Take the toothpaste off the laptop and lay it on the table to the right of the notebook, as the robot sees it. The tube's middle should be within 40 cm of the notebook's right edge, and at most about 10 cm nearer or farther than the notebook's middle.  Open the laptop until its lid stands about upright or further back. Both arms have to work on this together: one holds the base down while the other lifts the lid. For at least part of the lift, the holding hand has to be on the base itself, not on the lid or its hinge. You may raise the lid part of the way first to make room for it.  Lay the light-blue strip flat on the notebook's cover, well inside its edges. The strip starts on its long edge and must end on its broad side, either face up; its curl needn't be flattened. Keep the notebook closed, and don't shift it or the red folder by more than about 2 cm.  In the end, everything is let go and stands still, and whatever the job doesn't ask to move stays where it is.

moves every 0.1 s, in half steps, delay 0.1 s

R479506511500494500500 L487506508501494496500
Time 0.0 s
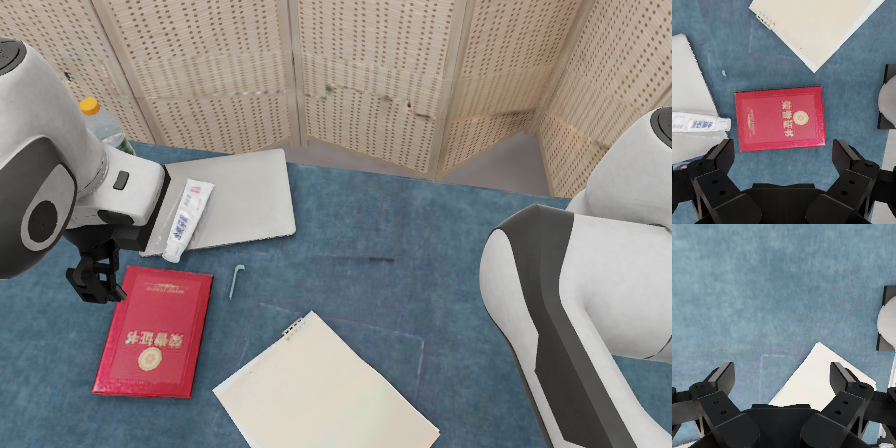C560 R562655305498600497484497401085e544567191 L435652322501600499486499401085e419568206

R460512520500486502500 L474512514505488491500
R436520533503478504500 L459522522506480487500
R417528544501472506500 L449532524506474483500
R408536548499470506500 L447538524505472481500
R406540550499468506500 L449542524505472481500
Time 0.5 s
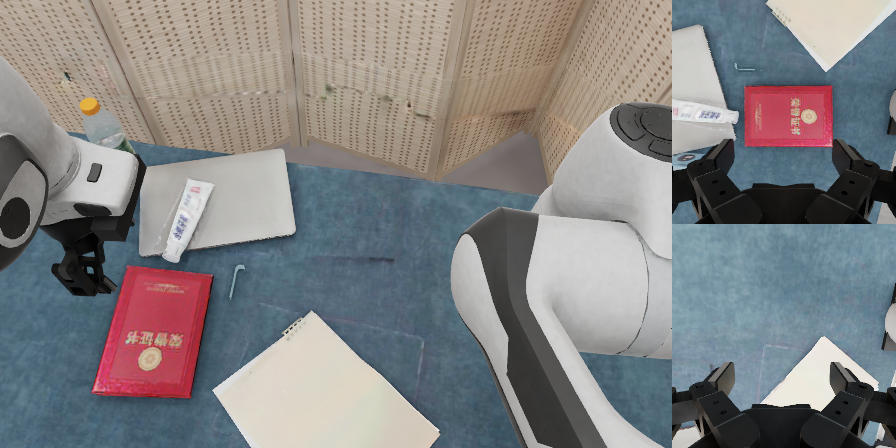C560 R554656309498600499493499400085e546566193 L429653326506600503495504400085e419568206

R409540554499468506500 L451542525505472479500
R411538553497468508500 L453542525505472479500
R411536555497468508500 L451542527505474479500
R409534555497468508500 L451542527505474479500
R409534555497468508500 L451542527505474481500
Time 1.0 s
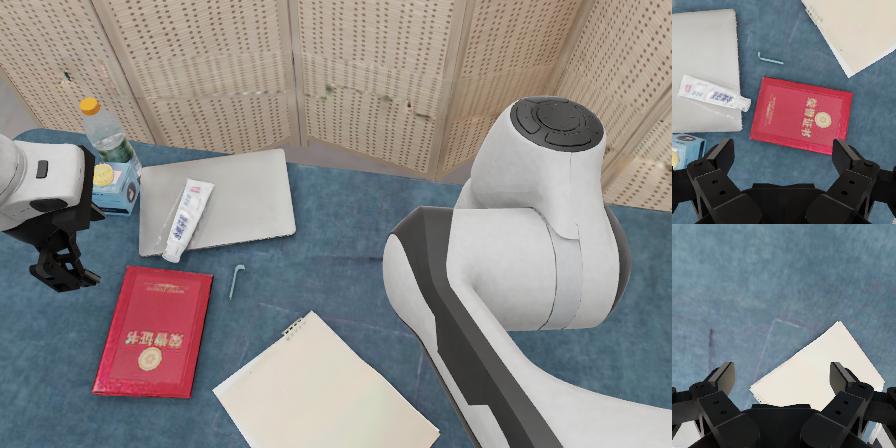C560 R538662317497600500512500401085e548562203 L420658331517598511514509401085e418567208

R407536554497468507500 L449542527505474481500
R407536554499468506500 L449542527505476481500
R405536554499468508500 L449542527505476481500
R405536554497468508495 L447544528505476481500
R407536554497470508495 L447544528505476481500
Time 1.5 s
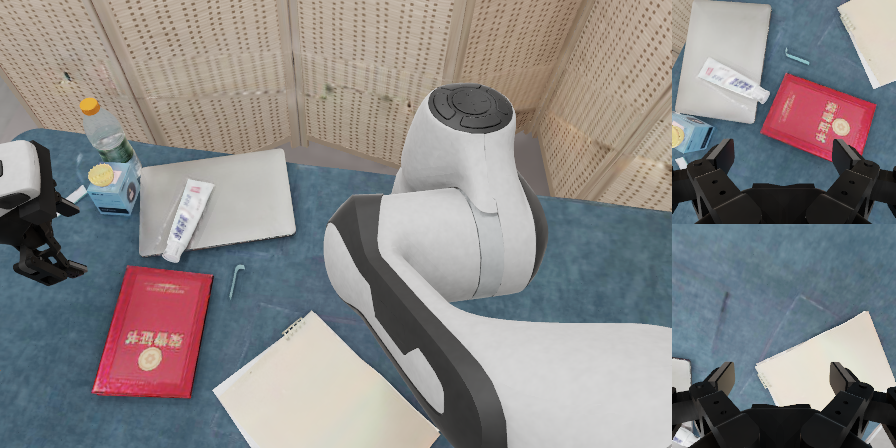C560 R524666325495600500529502404085e548560215 L411662336525595519530511405085e417565213

R407538554497470508495 L445542528505476481500
R405538554499470508500 L445542528505476481500
R405540554499468506500 L446540530505476481500
R404538552499468506500 L448538534505476481500
R404538552497468507500 L466528529502484488500
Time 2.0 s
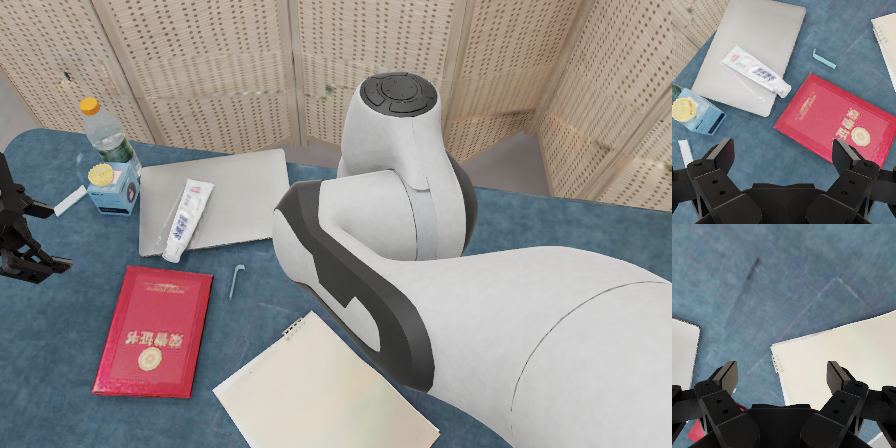C560 R506671334492600500548504413080e544559230 L400669340533590530549511413085e415563220

R405538554497468508500 L481520523499492494500
R405538556499468508500 L494512517
R405540556499468508500 L502508514
R405540554499470506500 L502506512
R405540554499470506500 L501508510
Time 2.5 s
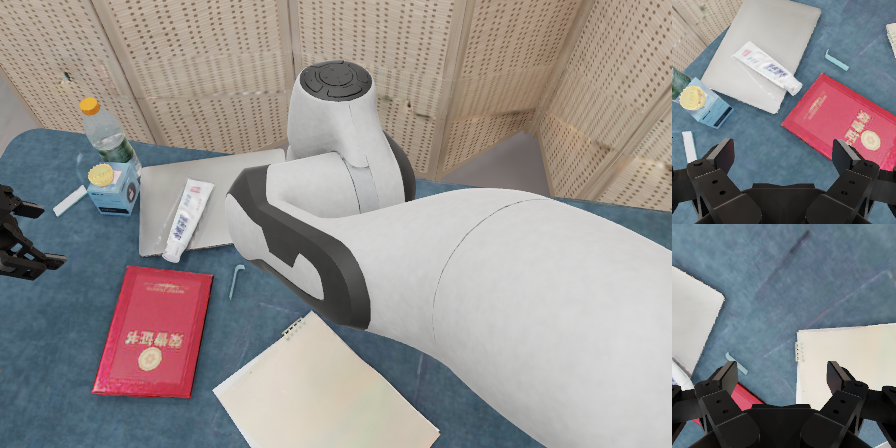C560 R492675341490599499563506422080e540561243 L396671342534588532554510416085e413562224

R405540554499468506500 L501508510
R407540556501468504500 L501508510
R409540557501468504500 L501508510
R409542557502466502495 L501508510
R412542559502466502495 L501508508
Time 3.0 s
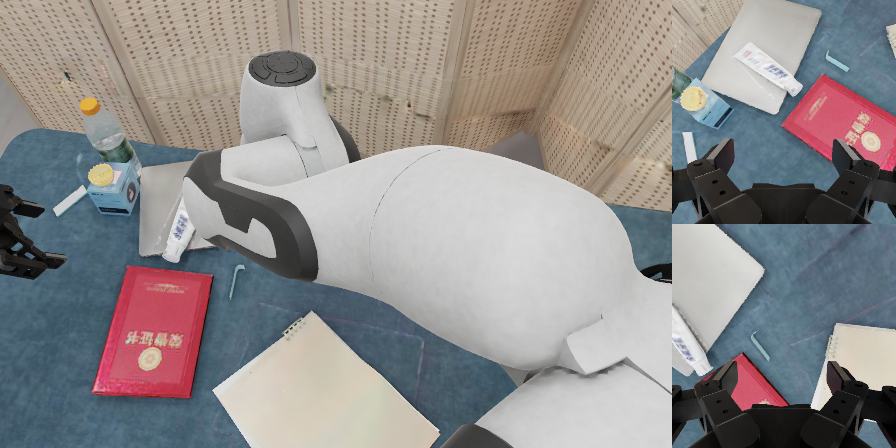C560 R474681350486599497576509436080e535567258 L397671343534588532554510416085e413562224

R411542557502466502500 L499508506
R411542557502466502500 L498506502
R411542557500466502500 L498504502
R411540555500466502500 L498500500
R411540555500466500500
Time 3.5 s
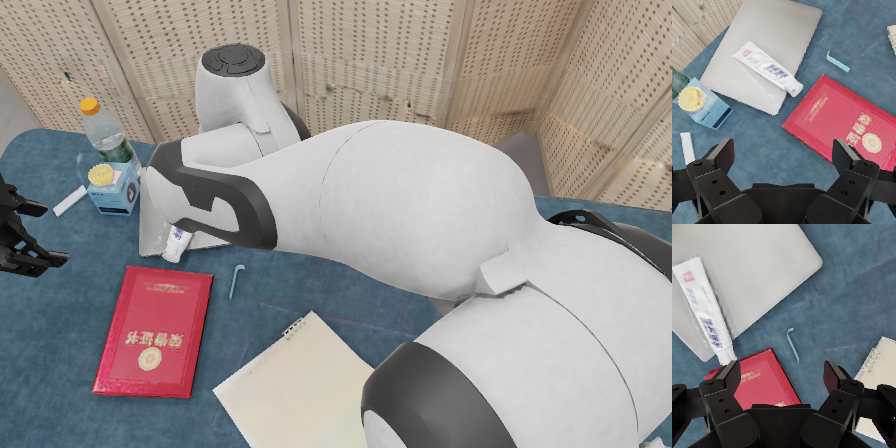C560 R457686359484599497587513452075e529576270 L397672344534589531554509416085e413562226

R413540557500466500500
R417538554500468500500
R436532544500476500500
R445530538500480500500
R454526533502480500500
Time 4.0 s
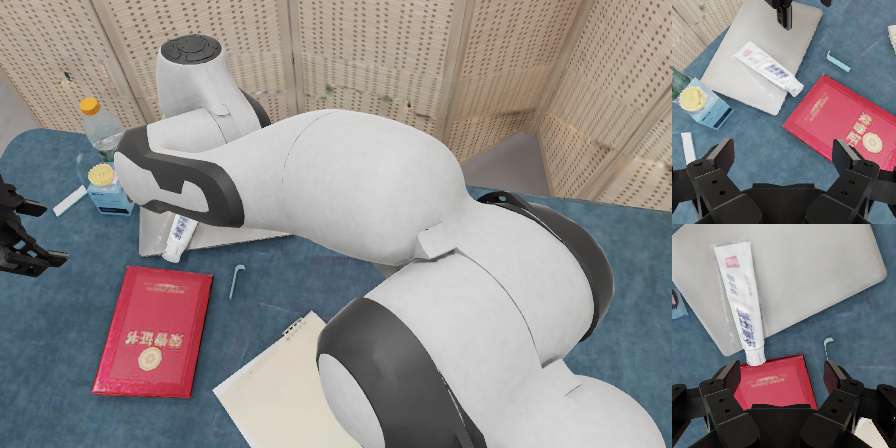C560 R443690366483598495593515467075e522586280 L397672344534588532554509416085e413562226

R460522530502482498500
R463520525500482498500
R467520523500484498500
R473520520500486498500
R477520520502488498500
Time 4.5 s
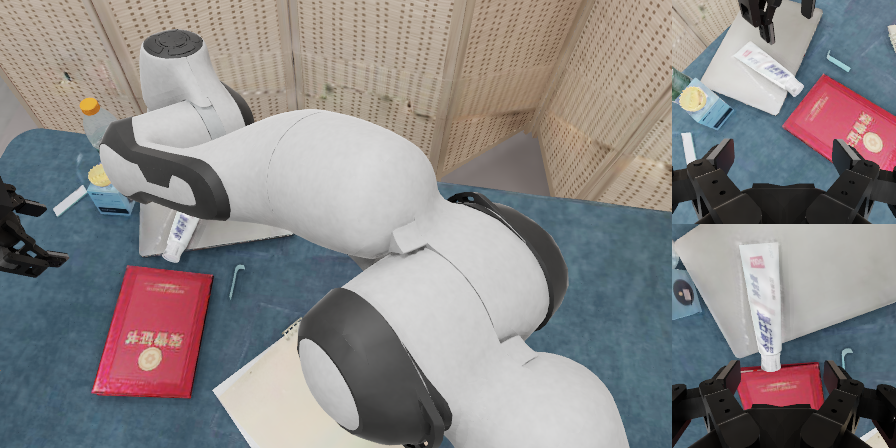C560 R436692370482598494596516475075e519593284 L397672344534588532554509416085e413562226

R478518517502490498500
R480518515502490498500
R480516513500488498500
R485514510500490498500
R489514510500492498500
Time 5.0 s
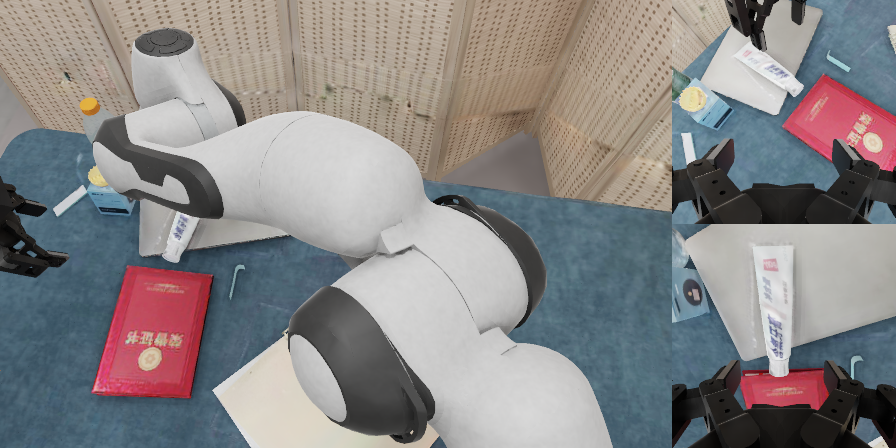C560 R433694372482598493596516479075e517597286 L397672344535588532554509416085e413562226

R495514507500494498500
R497512507500494498500
R499512504499494496500
R499510504499494496500
R497512505502494498500
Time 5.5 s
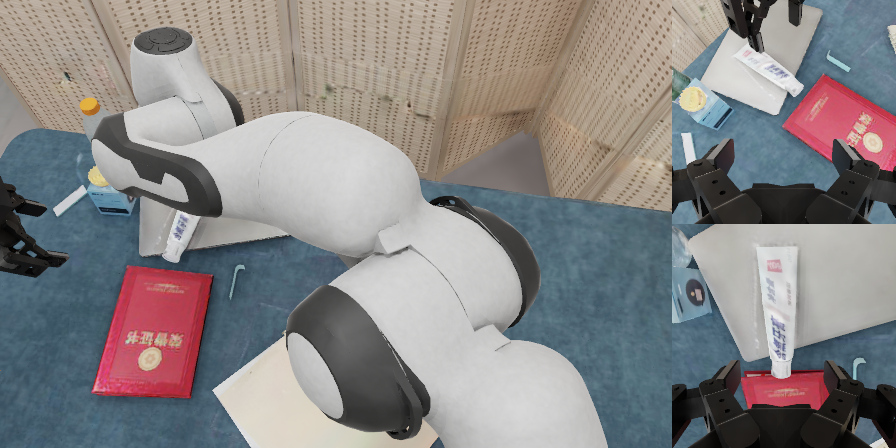C560 R432694373482598493596516479075e516598287 L397672344535588532554509416085e413562226

R497512505
R496512503
R496512503
R496512503
R499512504
R499512504
R497512505
R497510505
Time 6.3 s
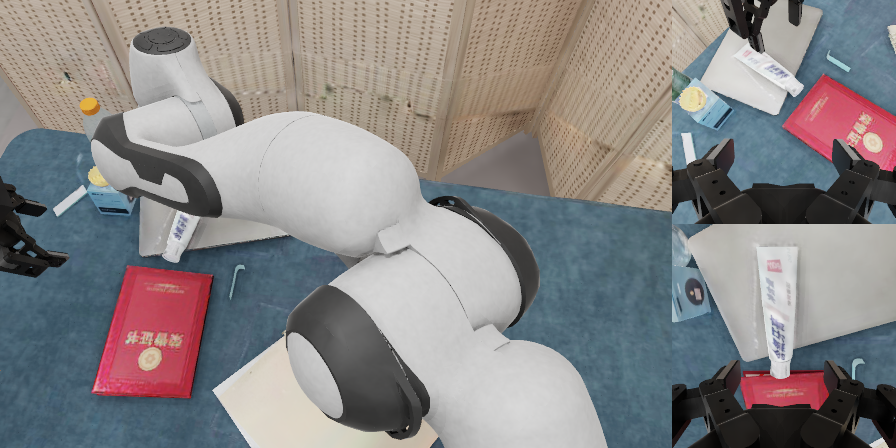C560 R433694373482598493597516480075e516598287 L397672344535588532554509416085e413562226

R497510505
R497508505
R497508505
R497508505
R497508505
R497508505
R496506503
R496502503
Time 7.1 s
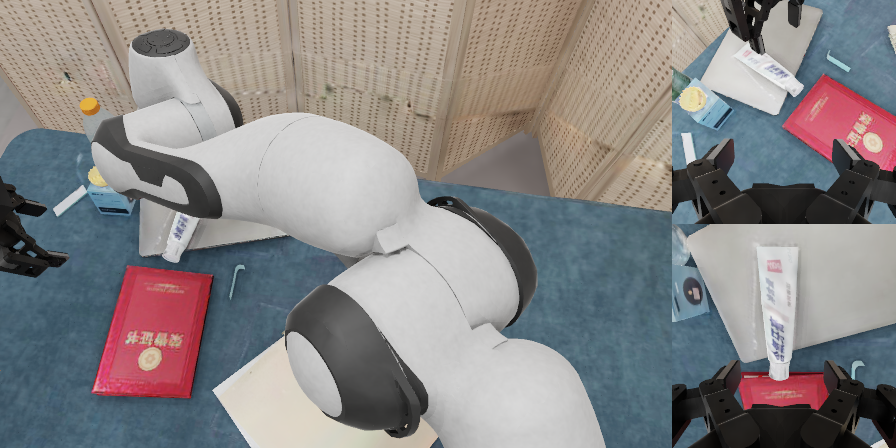C560 R432695373483598493597516482075e516599287 L397672344535588532554509416085e413562226

hold
hold
hold
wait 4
R496530501
R488558504502502502500
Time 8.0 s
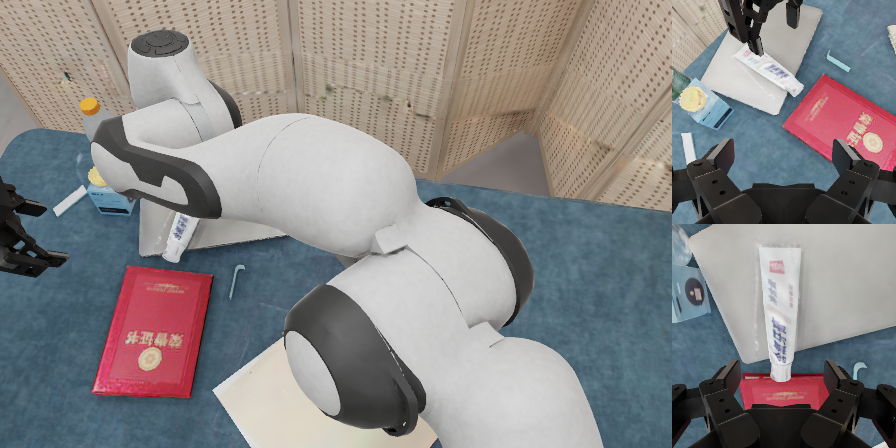C560 R432695373483598493597516482075e515600288 L397672344535588532554509416085e413562226

R487568506
R484578504
R486574504502502502500
R487562506
R491542507
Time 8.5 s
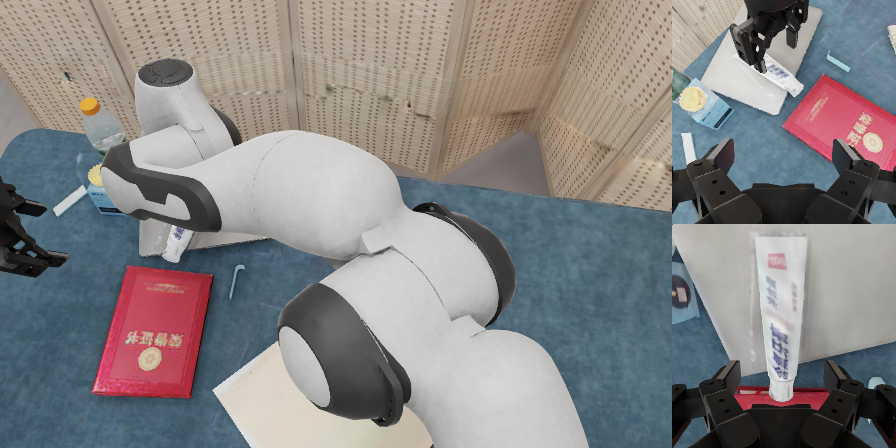C560 R429708373482598494597517482075e514605290 L397672344535588532554509416085e413562226

R493532509
R495524509
R497522508
R497522507
R497522507
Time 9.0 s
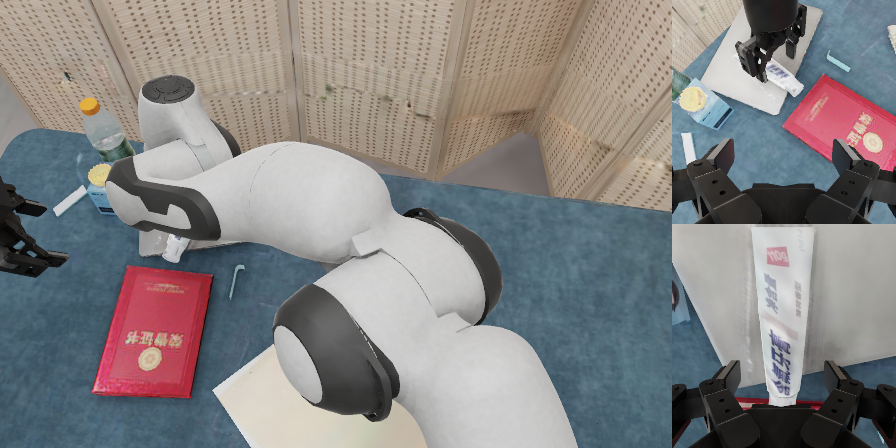C560 R428714373481598494597518482075e512609291 L397672344535588532554509416085e413562226

R497522507
R497522507
R497522508
R499516508
R499510508
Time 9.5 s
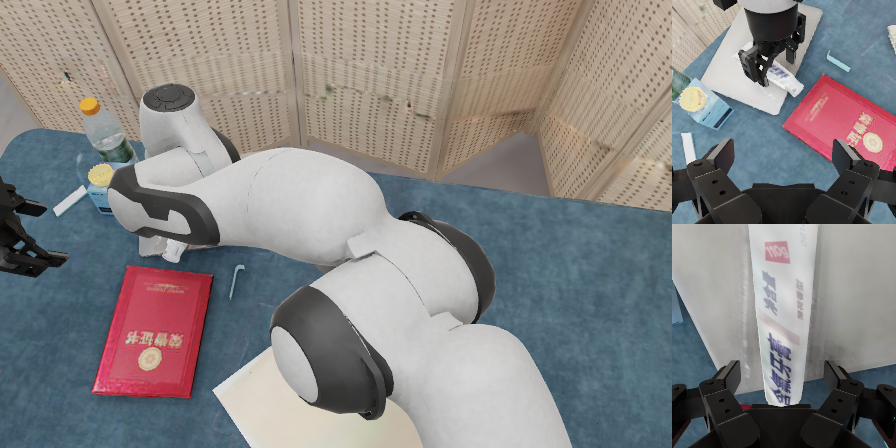C560 R427717372481598494597518483075e512612292 L397672344535588532554509416085e413562226

R501504508
R501500508
R501500508
R501500506
R503502506
R503502506
R503502506
R503502506
R503502506
R503502506
R503502504
hold
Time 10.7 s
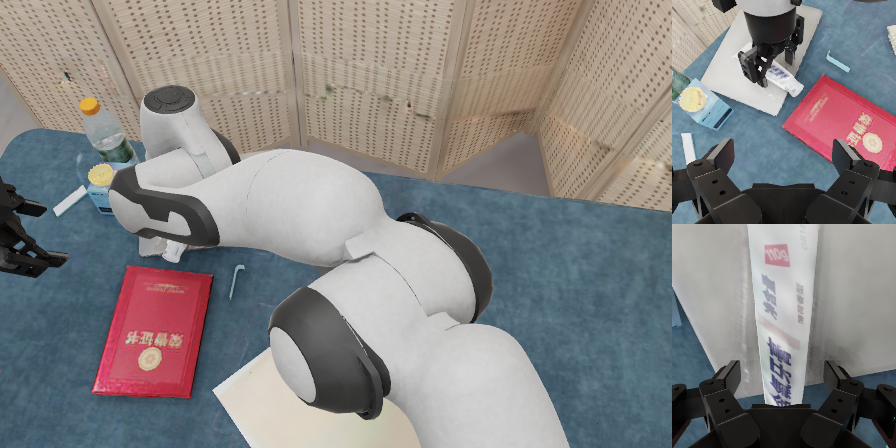C560 R427719373481598494597517482075e511612292 L397672344535588532554509416085e413562226

hold
hold
hold
R500500500500502500460
R500500500500502500460
R500500500500502500460
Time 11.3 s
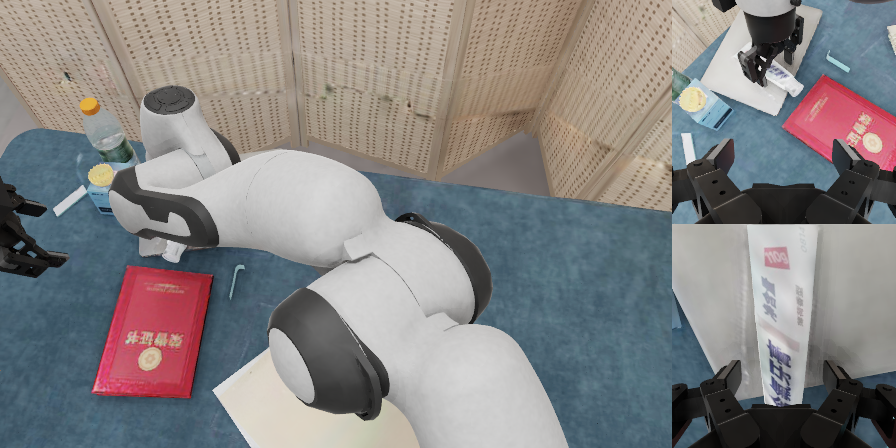C560 R427719373481598495597517482066e511613292 L397672344535588532554509416085e413562226

R500500498500502500460
R500500498500502500460
R500502498500502500466
R500500498500502500466
R500500498500502500466
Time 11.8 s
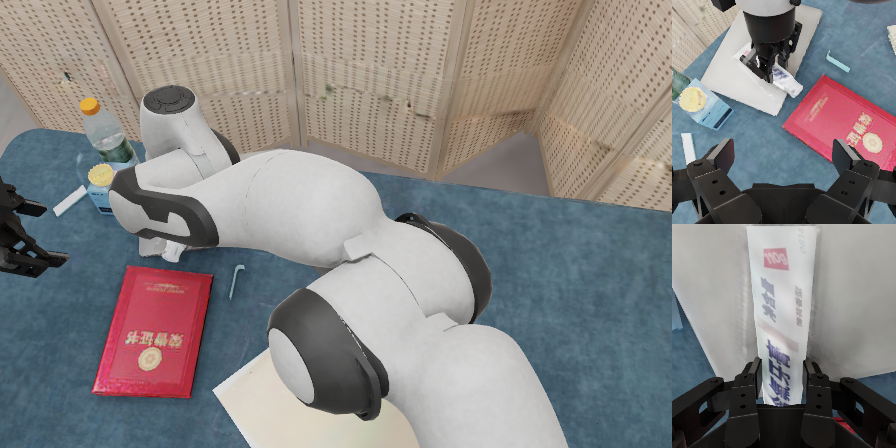C560 R427719374481598495597518482034e511613292 L397672344535588532554509416085e413562226

hold
hold
hold
hold
hold
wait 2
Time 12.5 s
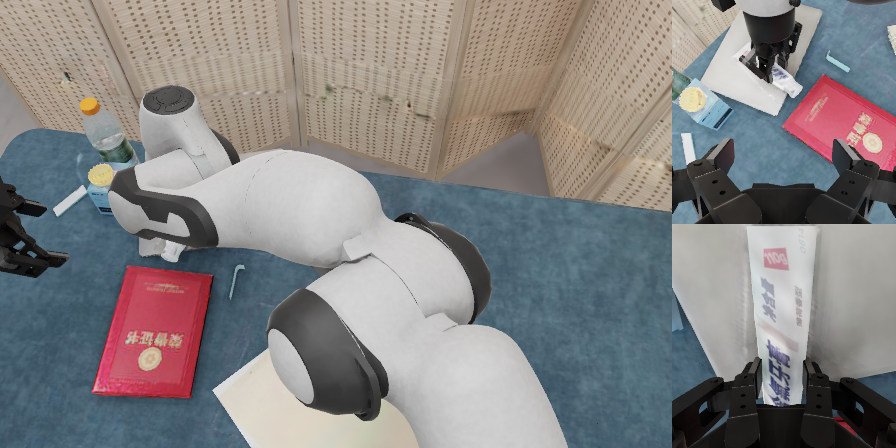C560 R427719374481598496597518481034e511612292 L397672344535588532554509416085e413562226

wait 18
R502480498
R502460498
R504432497
R506406499
R508406497
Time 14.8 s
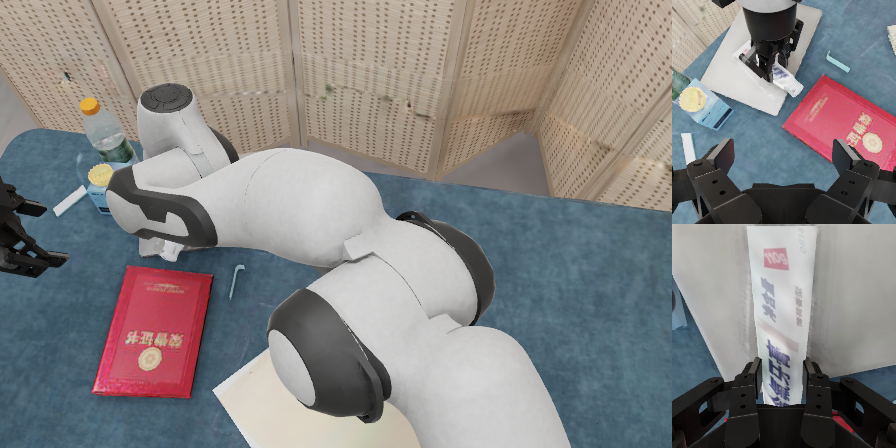C560 R427717373481598496597518482034e511611291 L397672344535588532554509416085e413562226

R528412486
R549424473496504501490
R544448471496504501490
R557466463494506501490
R562478457494508503490
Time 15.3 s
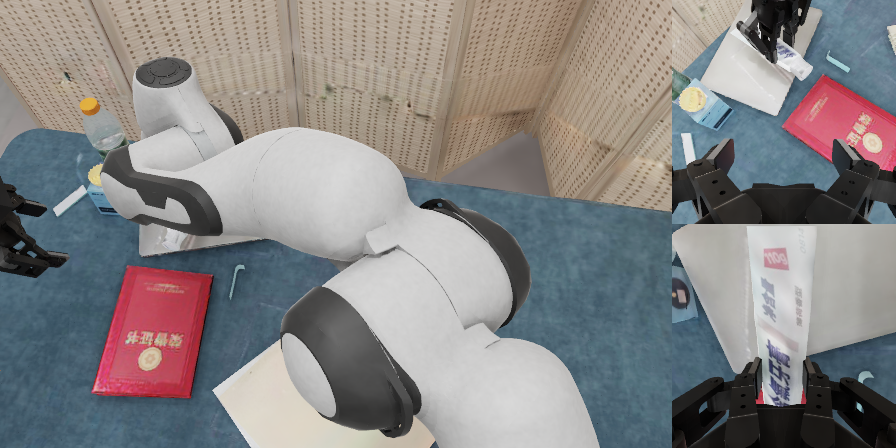C560 R433703371484599497597515481034e516599287 L397672344535588532554509416085e413562226

R570486452496508503490
R577486446497510505490
R579484444497510505490
R581480444497510505490
R555478458499506504490
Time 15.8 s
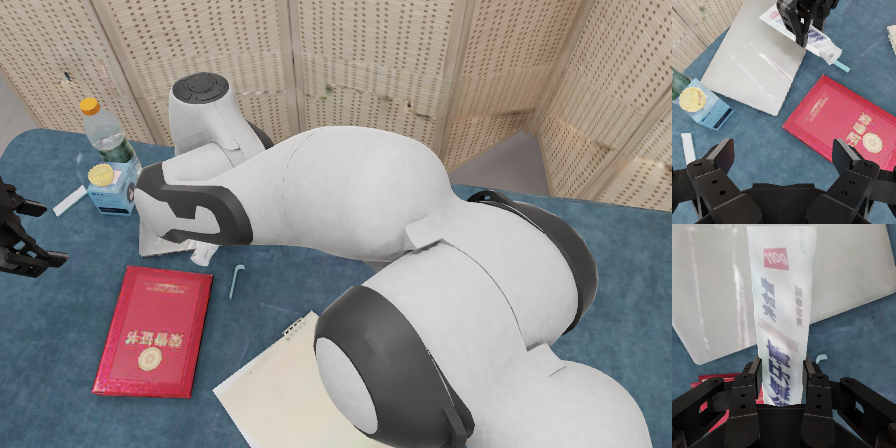C560 R448703363486599496596513476034e523588282 L397672344535588532554509416085e413562226

R553478460499506504490 L502502502501498504500
R553480460499506506490 L505504503499498510500
R562482457499506506490 L507506505498496514500
R548482467499504506490 L505508503498496514500
R552482466499502506490 L504512501497494521500
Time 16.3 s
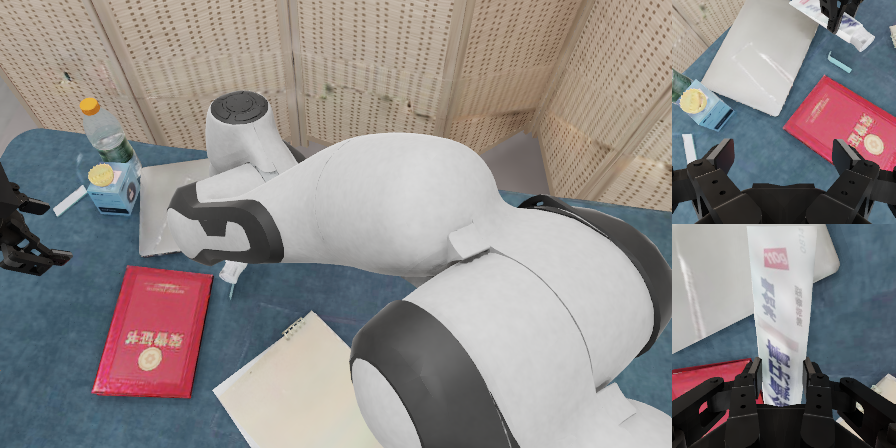C560 R460703356487599496595511471034e528580276 L398672344533589532554510416085e413561226

R554480466501502506490 L500514500496492529500
R561482461501504506490 L502516500495490533500
R544482471 L500512500496492527500
R548480469501502506490 L500512500496492527500
R552480468501502506490 L496514501496492531500
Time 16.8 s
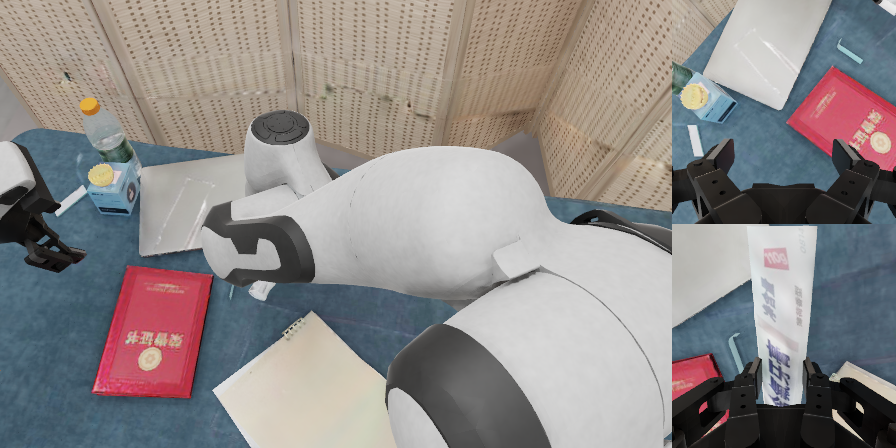C560 R475704348488599495593510466034e533574269 L401673346520593530556515418085e417561227

R561480463501502506490 L496516503497492535500
R545480473 L498514502498494527500
R549480473503502504490 L499516504496494527500
R551480473503502504490 L497518505496492531500
R558482467501504504490 L497520508495490535500
